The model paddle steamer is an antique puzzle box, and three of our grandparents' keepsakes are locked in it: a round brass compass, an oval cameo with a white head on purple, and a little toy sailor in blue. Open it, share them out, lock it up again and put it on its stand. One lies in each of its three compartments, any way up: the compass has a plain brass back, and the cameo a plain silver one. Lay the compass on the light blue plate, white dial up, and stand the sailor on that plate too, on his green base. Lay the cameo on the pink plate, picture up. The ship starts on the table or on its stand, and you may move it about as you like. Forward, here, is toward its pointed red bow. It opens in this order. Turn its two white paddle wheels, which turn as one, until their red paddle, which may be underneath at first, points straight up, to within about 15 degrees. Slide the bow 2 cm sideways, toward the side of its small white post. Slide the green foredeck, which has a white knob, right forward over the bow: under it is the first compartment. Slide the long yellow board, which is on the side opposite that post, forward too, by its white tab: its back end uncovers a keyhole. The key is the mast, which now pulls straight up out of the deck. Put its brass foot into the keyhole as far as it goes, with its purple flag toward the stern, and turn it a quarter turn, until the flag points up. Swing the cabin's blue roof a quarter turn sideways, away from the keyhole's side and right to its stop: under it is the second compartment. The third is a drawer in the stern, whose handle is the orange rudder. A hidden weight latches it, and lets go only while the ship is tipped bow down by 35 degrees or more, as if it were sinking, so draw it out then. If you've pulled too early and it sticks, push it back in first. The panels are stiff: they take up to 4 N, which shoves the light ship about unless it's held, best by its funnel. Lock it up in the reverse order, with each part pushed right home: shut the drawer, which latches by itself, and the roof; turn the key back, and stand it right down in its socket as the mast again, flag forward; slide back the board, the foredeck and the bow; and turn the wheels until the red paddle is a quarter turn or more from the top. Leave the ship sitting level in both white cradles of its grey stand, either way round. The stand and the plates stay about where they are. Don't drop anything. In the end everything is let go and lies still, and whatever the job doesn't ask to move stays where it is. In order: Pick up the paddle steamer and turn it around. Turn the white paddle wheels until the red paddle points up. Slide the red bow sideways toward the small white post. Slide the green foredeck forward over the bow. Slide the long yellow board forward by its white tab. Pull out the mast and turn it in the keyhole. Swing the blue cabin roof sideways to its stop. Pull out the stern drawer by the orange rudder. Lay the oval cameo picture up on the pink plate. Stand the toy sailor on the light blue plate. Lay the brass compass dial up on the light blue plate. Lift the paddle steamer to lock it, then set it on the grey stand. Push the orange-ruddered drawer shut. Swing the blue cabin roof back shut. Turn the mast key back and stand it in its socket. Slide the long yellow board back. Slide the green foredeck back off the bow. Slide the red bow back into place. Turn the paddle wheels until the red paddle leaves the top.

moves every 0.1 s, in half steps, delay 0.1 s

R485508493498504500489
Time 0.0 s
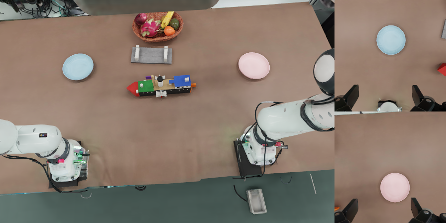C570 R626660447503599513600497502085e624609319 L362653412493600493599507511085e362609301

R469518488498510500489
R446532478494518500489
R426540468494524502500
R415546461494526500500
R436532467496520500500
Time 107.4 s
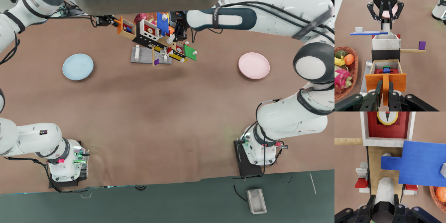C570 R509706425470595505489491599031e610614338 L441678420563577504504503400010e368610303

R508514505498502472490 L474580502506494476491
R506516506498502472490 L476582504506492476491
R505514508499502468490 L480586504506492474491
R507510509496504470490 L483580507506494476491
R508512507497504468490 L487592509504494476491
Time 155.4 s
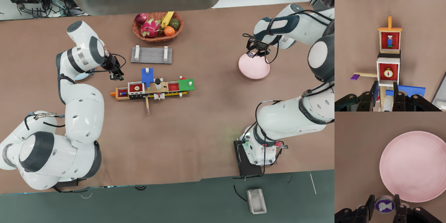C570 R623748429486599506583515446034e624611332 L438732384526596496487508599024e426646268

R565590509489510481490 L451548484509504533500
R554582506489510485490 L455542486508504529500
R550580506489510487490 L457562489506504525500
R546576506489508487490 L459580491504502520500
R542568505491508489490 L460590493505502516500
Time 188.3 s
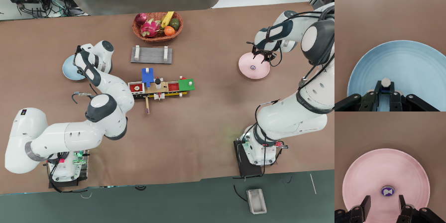C570 R640762430500600500581500441048e626615345 L356776420428570500500500600014e441688313

L508514507501498492490
L506510506500498494490
L506510506
L504510504
L504506504500498496535
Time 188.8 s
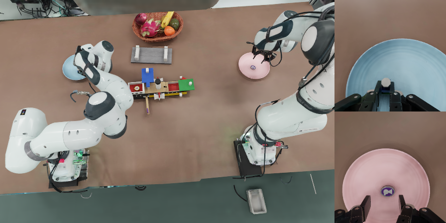C570 R640762430500600500581500441048e626615345 L357777420430571500500500600013e440686314

L504498506500498496535
L504496506500498498535
L504496504500500498526
L504496504500500500514
L502498504
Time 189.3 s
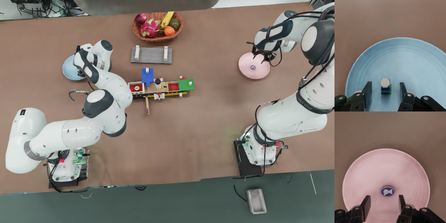C570 R640762430500600500581500441048e626615345 L357777420431572499499500600049e440684315

L502498504
L500498504
L506492504
L512486505
L526470504e501478490
L540456501e501470482
L550448498
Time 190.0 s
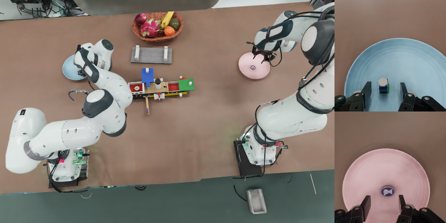C570 R640762430500600500581500441048e626615345 L359775421430571500500499600049e440683315

L555444492
L545428490
L535414489
L525412488
L519416487
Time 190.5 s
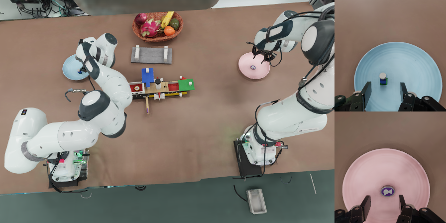C570 R640762430500600500581500441048e626615345 L366762422430572501499499600049e440677311

L513446485
L509470485
L505488484
L501496484
L499496484
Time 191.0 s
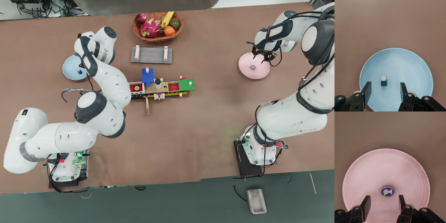C570 R640762430500600500581500441048e626615345 L367755422431572500499498600049e440673309

L501496484
L501496488
L501494492
L498494496
L498496500
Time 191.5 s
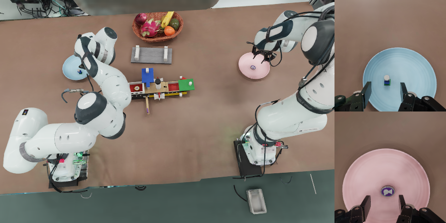C570 R640762430500600500581500441048e626615345 L368755420431572499498500600049e440673308

L496498502
L498500504
L498502504
L498502504
L498502504
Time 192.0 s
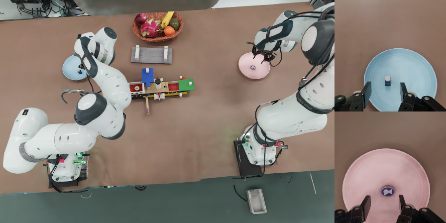C570 R640762430500600500581500441048e626615345 L368755420431572499499500600049e440673308

L498502504
L498502504
L498502504
L500502504
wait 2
L502502504
L504502502
L504502502
L504502502
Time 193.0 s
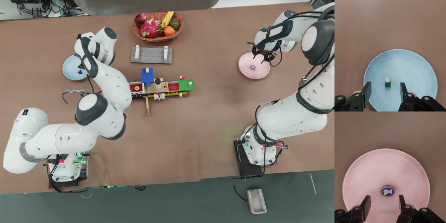C570 R640762430500600500581500441048e626615345 L367755420430572499499500600049e440674308

L502500502
hold
hold
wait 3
L500482502500500500478
L500462500500500498478
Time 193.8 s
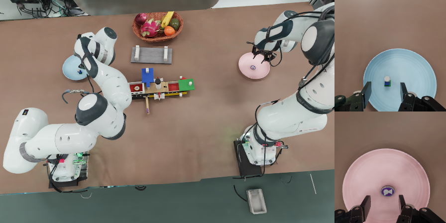C570 R640762430500600500581500441048e626615345 L368754421431572499499500600049e440673307

L521422492500500494478
L542392477499498488492
L569402461497498482500
L588426449498498478500
L595454443496496474500
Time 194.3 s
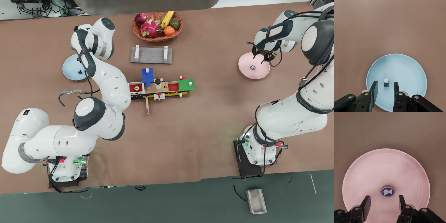C570 R640762430500600500581500441048e626615345 L374738420434575501499498600027e440669303

L570478449496496480500
L566488451496494478500
L566492451498492476500
L578492446500490474500
L566494453500490476500
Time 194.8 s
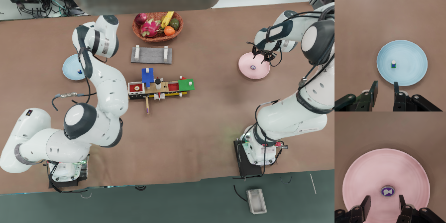C570 R640762430500600500581500441048e626615345 L388734414443582500500500600027e438662295

L572494450500490476500
L576498448500490474500
L585498442500488470500
L566500451498488476500
L568502447498488476500
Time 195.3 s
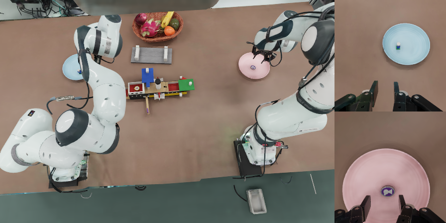C570 R640762430500600500581500441048e626615345 L403731408454589501499499600027e436656288

L570504447498488474500
L581506444498488472500
L562506449498488476500
L564508447498488476500
L569510445498488474500
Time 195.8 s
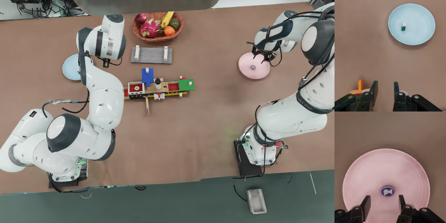C570 R640762430500600500581500441048e626615345 L417731403465594501498498600027e434652283

L577512440496486472500
L558510446496488478500
L561512445496488478500
L565516445496488476500
L575520442496486474500
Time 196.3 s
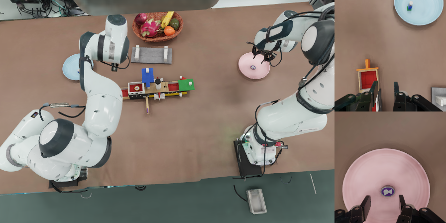C570 R640762430500600500581500441048e626615345 L431732397477597501497498600027e432650277

L556516448496486478500
L558520448496486478500
L562524449498488476500
L572528448498488474500
L556526454498488480500
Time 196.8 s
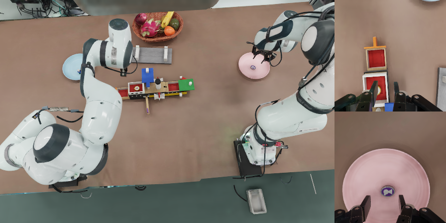C570 R640762430500600500581500441048e626615345 L445734390490599502495498600027e430649273

L543544457495488484500
L533556464495488486500
L526564470495488486500
L520560472495488488500
L514550473495488490500
